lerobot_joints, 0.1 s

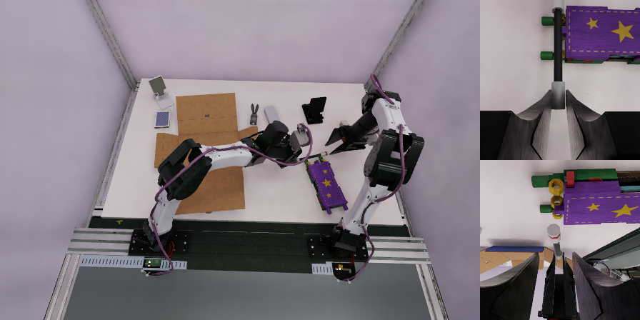R joints -13 115 98 -83 -17 61, 337 -303 115, -9 33 -94, -97 -26 0, 37. L joints -53 118 82 4 19 10, 301 -168 89, 22 -83 -51, -96 -27 2, 15. Camera -187 29 930, 49 1 -87, 3 -100 0
{"right_j1.pos": -13.3, "right_j2.pos": 115.4, "right_j3.pos": 97.7, "right_j4.pos": -82.5, "right_j5.pos": -17.4, "right_j6.pos": 60.7, "right_grip.pos": 42, "left_j1.pos": -53.0, "left_j2.pos": 118.2, "left_j3.pos": 82.2, "left_j4.pos": 4.0, "left_j5.pos": 19.4, "left_j6.pos": 10.5, "left_grip.pos": 17}

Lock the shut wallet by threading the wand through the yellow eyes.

{"right_j1.pos": -12.4, "right_j2.pos": 115.5, "right_j3.pos": 93.7, "right_j4.pos": -78.1, "right_j5.pos": -17.0, "right_j6.pos": 60.7, "right_grip.pos": 41, "left_j1.pos": -53.0, "left_j2.pos": 118.2, "left_j3.pos": 82.2, "left_j4.pos": 4.0, "left_j5.pos": 19.4, "left_j6.pos": 10.5, "left_grip.pos": 0}
